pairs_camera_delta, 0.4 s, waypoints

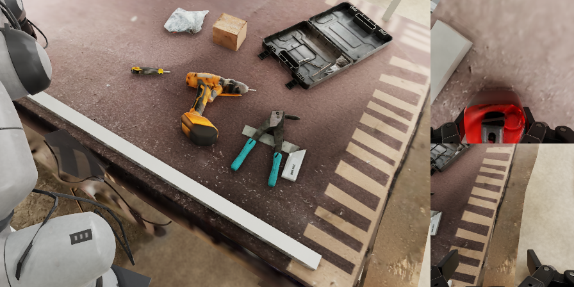R 517 89 526, 10 5 99, 94 32 -11, 88. L -608 -278 1080, -7 51 86, -11 -86 50, 70. Camera 854, 7 -51 -86

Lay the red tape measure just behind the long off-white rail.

L: position x=+2 y=+0 z=-1 rotation rx=-0.1 ry=+0.1 rz=+0.3 grip=-40
